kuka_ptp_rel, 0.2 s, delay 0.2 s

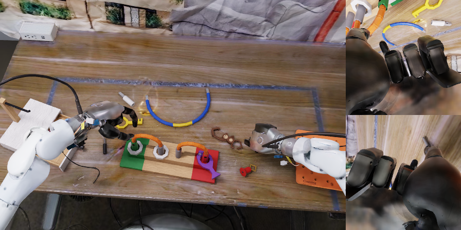R joints -50 -62 -13 -101 -94 45 -10, 533 -296 54, 46 -20 -87, -40 -92 0, 26, tips 0 -143 243, -1 -179 243, 9 -146 145, 33 -145 138, 48 -147 128. L joints 63 49 4 -123 20 5 -38, 482 129 177, -5 -50 -86, 99 -12 1, 26, tips -36 151 231, -36 185 230, -13 155 133, 7 158 128, 24 168 121. Camera -8 -32 1105, 51 4 -86, 8 -100 0

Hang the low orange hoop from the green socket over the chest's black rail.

R: GRIP(29.0)
L: PTP_REL {A1 -0.09, A2 -0.36, A3 0.99, A4 0.39, A5 0.75, A6 -0.08, A7 0.63}
L: GRIP(28.6)
